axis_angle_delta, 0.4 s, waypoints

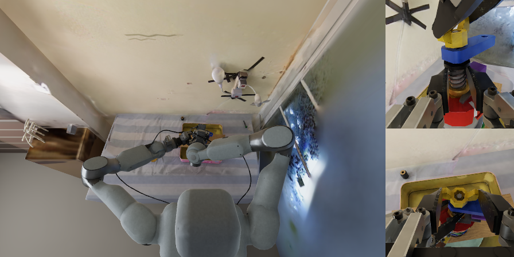R 518 -19 267, 69 -15 -71, -20 -98 0, 43. L 519 -16 213, 42 -89 -17, -90 -43 0, 20. Camera 36 25 1293, 43 1 -90, 0 -100 -1

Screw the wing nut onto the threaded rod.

right rotation: 0.92 0.36 -0.15 0.2; gripper: 6.4
left rotation: 0.39 -0.57 -0.72 0.1; gripper: 0.4
